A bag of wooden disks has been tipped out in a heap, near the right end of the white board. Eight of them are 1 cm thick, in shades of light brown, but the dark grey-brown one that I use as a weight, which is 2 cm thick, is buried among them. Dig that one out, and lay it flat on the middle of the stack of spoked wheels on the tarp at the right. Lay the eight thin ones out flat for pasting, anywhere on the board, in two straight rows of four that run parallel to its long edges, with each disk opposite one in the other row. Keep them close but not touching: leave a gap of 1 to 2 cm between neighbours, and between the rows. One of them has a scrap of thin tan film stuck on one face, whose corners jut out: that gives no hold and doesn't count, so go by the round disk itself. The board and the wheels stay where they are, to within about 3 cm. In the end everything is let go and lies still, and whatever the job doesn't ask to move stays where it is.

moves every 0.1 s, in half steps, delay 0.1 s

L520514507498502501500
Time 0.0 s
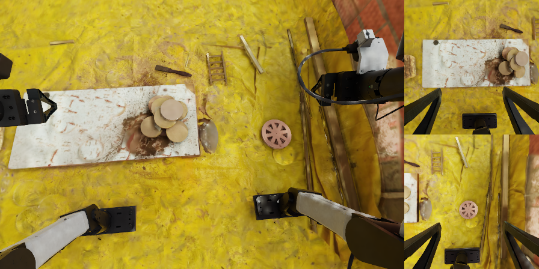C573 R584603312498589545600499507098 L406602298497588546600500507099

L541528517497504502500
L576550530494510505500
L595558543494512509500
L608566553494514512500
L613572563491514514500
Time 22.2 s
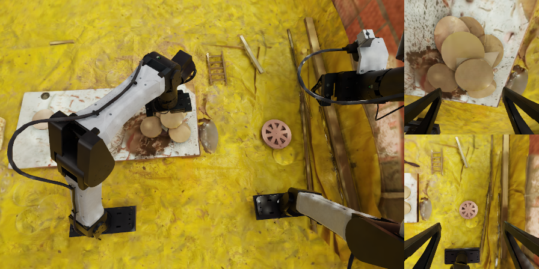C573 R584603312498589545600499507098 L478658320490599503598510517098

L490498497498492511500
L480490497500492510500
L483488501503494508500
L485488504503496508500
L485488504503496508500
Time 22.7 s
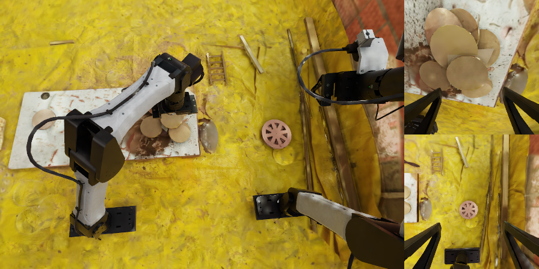C573 R584603312498589545600499507098 L479659319487599500598512518098

L488488504504496505500
L491492504
L494496502
L496496501
L497496502
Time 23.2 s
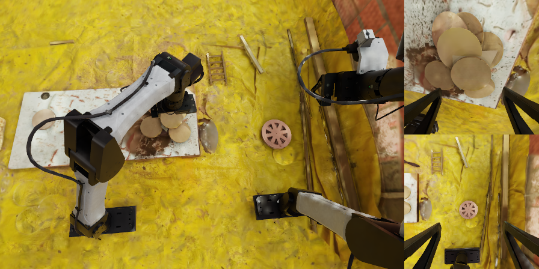C573 R584603312498589545600499507098 L478658319485599501597515520098

L498496501
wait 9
L498518501502500496500
L495536504502500493500
L495544504502500493500
L503540510502500493500
L511530512504502492500
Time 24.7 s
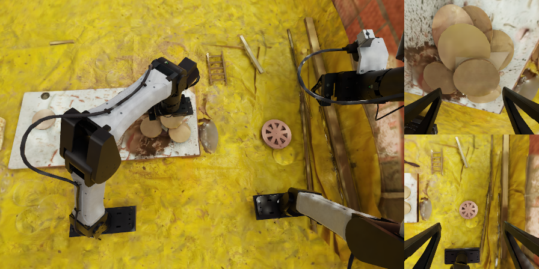C573 R584603312498589545600499507098 L474664319484599501596515522098

L513524510504502492500
L508528504
L506528501
L506522501
L507512502
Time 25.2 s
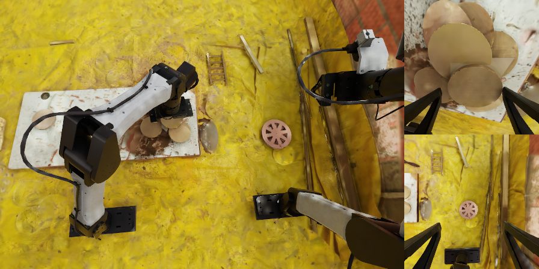C573 R584603312498589545600499507098 L474669319485599502597514522098

L508504504
L507502502
L506502501
L507502500
L506502498
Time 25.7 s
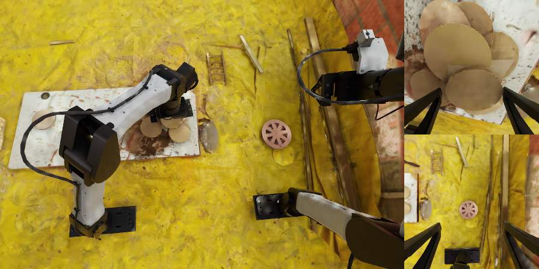C573 R584603312498589545600499507098 L475669320487599502597512522098

L504502499
hold
hold
hold
hold
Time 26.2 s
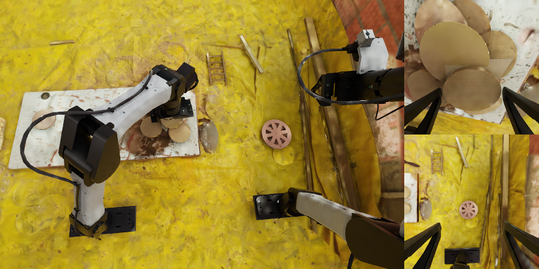C573 R584603312498589545600499507098 L476669320488599502597511521098

L500500500500500503494
L500500500500500503494
L500500500501500502481
L500500500501500502484
L500498500500500500460
L500498500500500500460
